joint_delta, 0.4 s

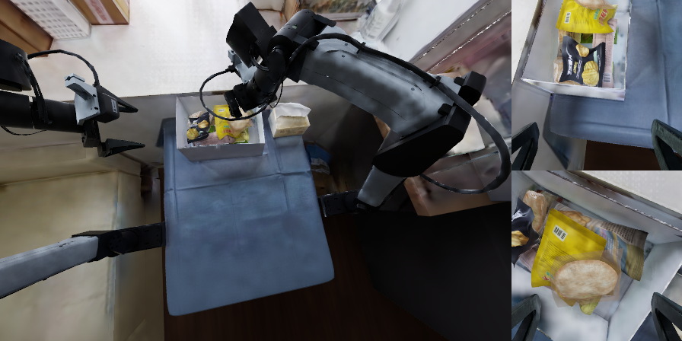R joints 44 122 117 -62 -3 20, 355 -43 168, 24 31 -92, 43 -88 -18, 97. L joints -8 86 75 -62 37 72, 298 254 211, 15 -64 -75, -99 -11 -11, 97. Camera 67 -6 569, 20 -9 -98, -16 -99 6

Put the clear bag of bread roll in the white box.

R501475502497503499501 L500500500500500500501
